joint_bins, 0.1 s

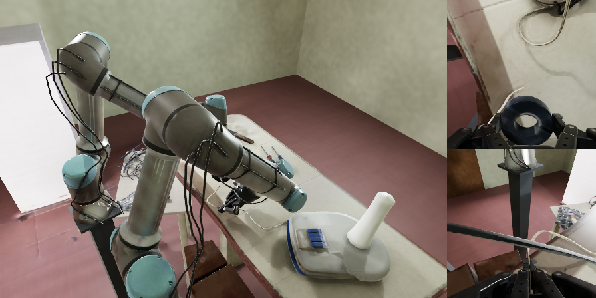R joints 83 -67 113 -97 -65 27, 386 -66 31, -52 49 -70, 68 73 0, 4. L joints 56 -78 114 -130 -104 78, 466 35 100, -10 -23 -97, 93 -38 0, 73. Camera -110 -687 914, 51 62 -60, 78 -63 0

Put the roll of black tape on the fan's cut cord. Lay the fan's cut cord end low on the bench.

128 128 128 128 128 128 1 128 128 128 127 128 128 97
